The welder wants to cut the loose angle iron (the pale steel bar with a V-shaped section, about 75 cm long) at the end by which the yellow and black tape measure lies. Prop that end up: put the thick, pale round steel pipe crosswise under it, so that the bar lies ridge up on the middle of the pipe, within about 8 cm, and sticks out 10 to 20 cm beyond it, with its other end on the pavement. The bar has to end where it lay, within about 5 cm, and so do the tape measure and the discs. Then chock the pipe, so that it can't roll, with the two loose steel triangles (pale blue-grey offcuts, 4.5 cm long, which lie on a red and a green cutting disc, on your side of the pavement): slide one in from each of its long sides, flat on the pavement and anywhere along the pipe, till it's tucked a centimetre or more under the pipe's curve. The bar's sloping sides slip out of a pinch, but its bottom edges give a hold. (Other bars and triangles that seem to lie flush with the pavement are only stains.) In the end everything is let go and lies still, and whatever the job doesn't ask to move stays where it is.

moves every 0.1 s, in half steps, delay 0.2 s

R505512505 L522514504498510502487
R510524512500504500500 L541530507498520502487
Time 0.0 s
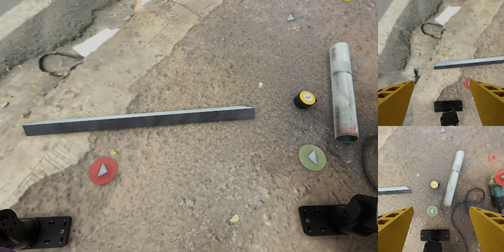C568 R612567308500588547600499503093 L391567299501589545600499500093

R520554526498508500500 L581556514495540505493
R530572540500512500500 L606568518499552508500
R538584551502514500500 L624572524503562509500
R542586562506518499500 L627572528507566509500
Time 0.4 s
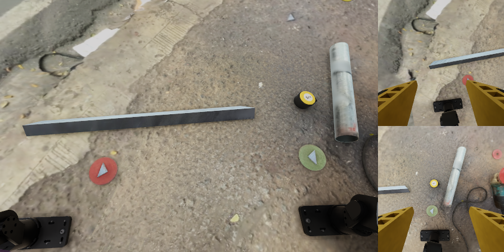C568 R613573309499590543600500502093 L400576300507592538599498487081

R545588569506518499500 L628572534508568510500
R547588571509520497500 L629576539507570509500
R550586572509520495500 L633586543505570509500
R551588570509522495500 L633592541503570509500
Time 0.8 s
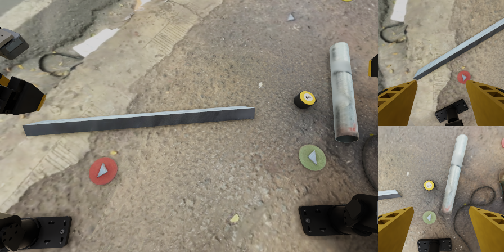C568 R617587314500592540600501497093 L419588300516593532590499457081

R553588568507522495500 L635592540503572507500
R553590566507522495500 L638590538501574506500
R552586564507522495500 L642590535499576504500
R550584562507522495500 L648584536500578502500
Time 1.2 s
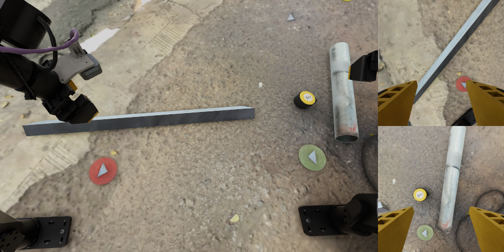C568 R623605324503592538599502488093 L443606305521596520566501425081

R544564552507518495500 L650570536503576496500
R538548541507516495500 L648564534501574494500
R528524525507512495500 L618548524499562494500
R520510514505508495500 L589536515499548494500
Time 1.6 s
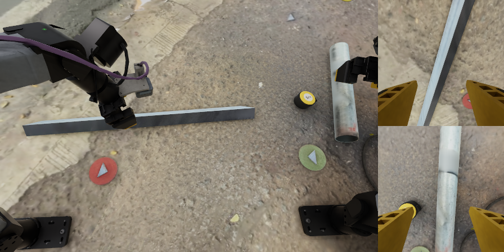C568 R628618331506593538598502481093 L464623310521598507534500406081

R515506507503508496500 L548514502497532493500
R514508502501506496500 L529498499499520494500
R512508500501506496500 L521492498497514493500
R512510500500506498500 L517494495497510495500
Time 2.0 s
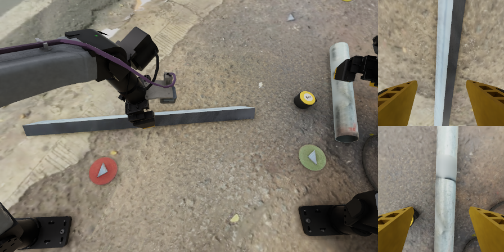C568 R629619334507591540598501479093 L475630313522597503514500401081

R511510498498506498500 L517494495497510495500
R506506499 L516498493494508497500
R502504498 L512500492494506497500
L506502491496504499500
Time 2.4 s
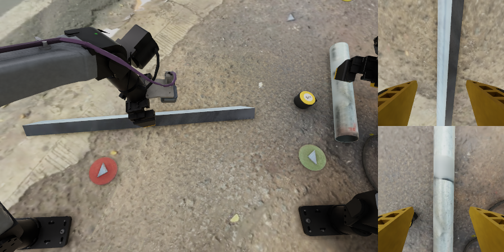C568 R631620334509591540597500477093 L477629314524597504512501401081

L500504490
L497504491
L495502493
L495502495
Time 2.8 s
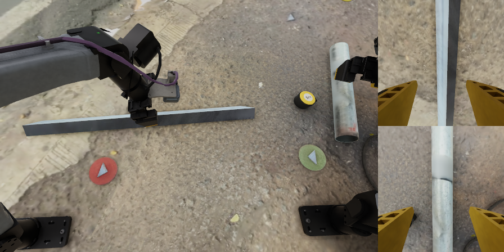C568 R631620334510591540597500476093 L479629314526597502509500400081

L496502497
L496502499
hold
hold
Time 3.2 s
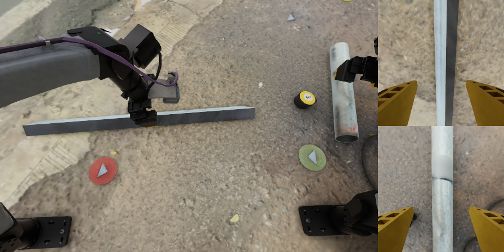C568 R631620334510591539597500476093 L478629313525597502509499400081

R501530496500500500495 L497526493498500500500
R501552492500500500495 L498544489
R501564492 L496558487
R504546503 L503548494
R508530512508500499493 L510538502503502496500
R509520516509500497493 L513532506505502495500
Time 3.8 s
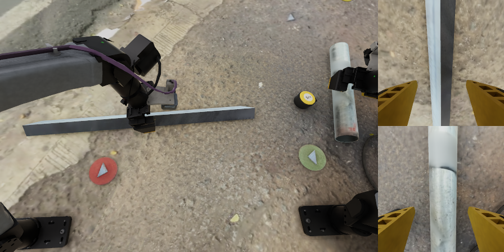C568 R630629330509593536597500476089 L476635310522597498509496400081

R508520512508500499500 L511532504503502494500
R507520509 L508530501
R505518507 L508526501
R505510507 L508520503
